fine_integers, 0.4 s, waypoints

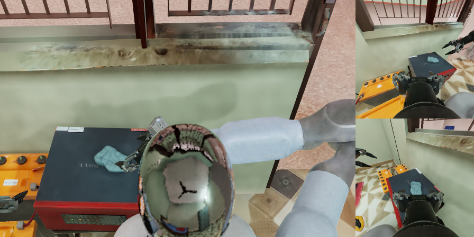R 417 150 728, 42 62 -66, 83 -56 0, 103. L 297 446 760, 76 -31 -58, -39 -92 -2, 103. Camera -257 18 1710, 63 -2 -78, -3 -100 0
41734,14960,72828,-22559,-11999,-10236,10297,29744,44554,76024,25931,-5453,13525,10340

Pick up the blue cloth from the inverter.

done
